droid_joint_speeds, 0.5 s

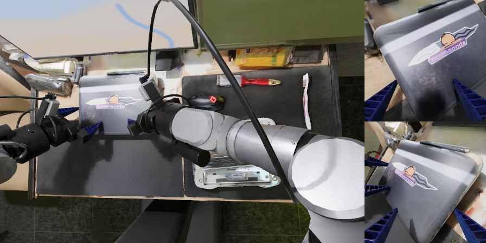R joints -77 -48 107 -94 18 2 45, 376 5 70, 27 70 -67, 54 -68 -49, 103. L joints 1 33 -7 -110 47 59 104, 365 202 53, 49 -41 -77, -48 -86 15, 103. Camera 298 -205 710, 7 14 -99, 1 -99 -14

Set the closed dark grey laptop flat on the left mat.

[-0.03, -0.02, 0.11, -0.32, 0.00, 0.30, -0.02, 0.00, 0.30, 0.05, 0.05, -0.23, 0.02, -0.06, 0.03, 0.00]
